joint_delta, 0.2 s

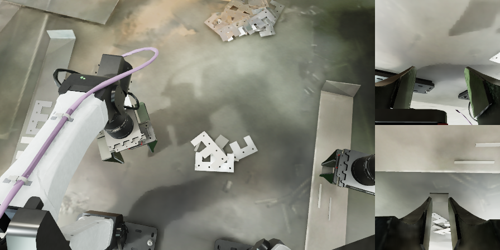R joints -37 89 60 -55 0 61, 230 -306 74, 8 -6 -100, -99 14 -9, 23. L joints 3 82 54 -62 4 -27, 195 153 80, 0 -6 -100, 49 -87 6, 71. Camera 67 4 696, 33 6 -94, 17 -99 0

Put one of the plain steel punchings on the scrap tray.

R445505476558501415494 L400496509542491320501
